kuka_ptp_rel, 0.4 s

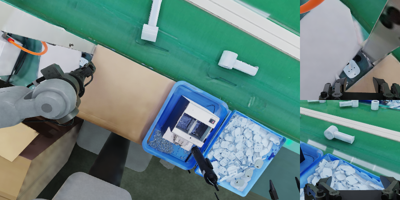R joints 63 -46 -89 89 33 -9 -71, 296 -557 191, 69 43 -58, 52 -85 -1, 89. L joints 39 -35 25 -121 -120 -17 -87, 339 244 48, 24 20 -95, 78 -62 7, 51. Camera 436 30 760, -15 -9 -98, 43 -90 1

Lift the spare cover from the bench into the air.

L: PTP_REL {A1 -7.48, A2 0.52, A3 9.00, A4 2.05, A5 -2.66, A6 -6.49, A7 0.00}
L: GRIP(50.1)
